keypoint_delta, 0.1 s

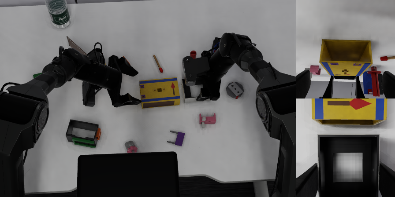R 144 1114 591, -32 95 -3, -11 -1 99, 65. L -38 1081 573, 71 70 7, -10 1 99, 84. Camera 1144, 0 89 45, 100 0 0

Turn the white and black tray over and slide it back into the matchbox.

R494503499499500509502502486 L500500500499500504500500495
